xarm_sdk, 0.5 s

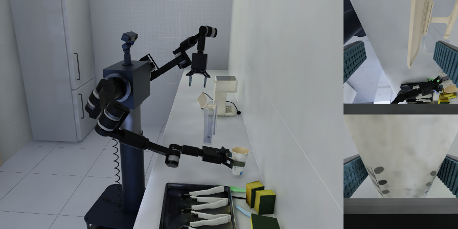R 763 -309 98, 95 24 -21, 24 -97 0, 73. L 456 123 349, -2 -26 -96, 100 -4 -1, 83. Base. Camera 753 -1740 852, -23 91 -34, 97 24 0
right.set_servo_cartesian([763.4, -309.0, 97.7, 180.0, -77.9, 14.1])
right.set_gripper_position(735)
left.set_servo_cartesian([456.3, 122.9, 349.2, -179.2, 15.3, 87.9])
left.set_gripper_position(833)
base.move(0.0, 0.0, 0.0)

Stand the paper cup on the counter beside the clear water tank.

right.set_servo_cartesian([761.9, -308.1, 106.7, 180.7, -77.9, 13.4])
right.set_gripper_position(754)
left.set_servo_cartesian([456.5, 123.0, 349.1, -179.2, 15.3, 87.9])
left.set_gripper_position(849)
